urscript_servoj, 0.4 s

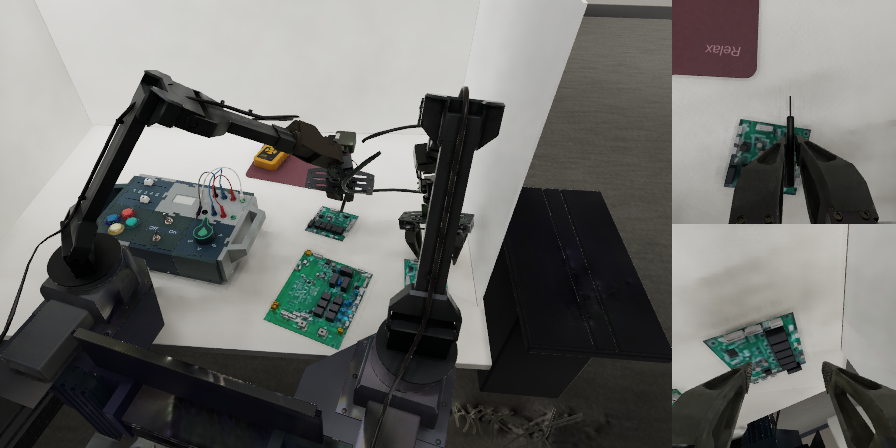R joints 6 26 25 -15 61 24, 301 -305 52, -34 -25 -91, -7 -95 29, 65. L joints -48 39 -4 28 41 -73, 409 -66 66, 42 -1 -91, 7 -100 4, 7. Camera -368 -282 819, 66 20 -72, 29 -96 0
servoj([0.1009, 0.4618, 0.4309, -0.2698, 1.0663, 0.4231]) # right
rq_move(11) # right
servoj([-0.8376, 0.6790, -0.0782, 0.4933, 0.7194, -1.2780]) # left
rq_move(229) # left

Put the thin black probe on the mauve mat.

servoj([0.0725, 0.3545, 0.5812, -0.2384, 0.8983, 0.3088]) # right
rq_move(8) # right
servoj([-0.7291, 0.7124, -0.1531, 0.4374, 0.7146, -1.1067]) # left
rq_move(255) # left
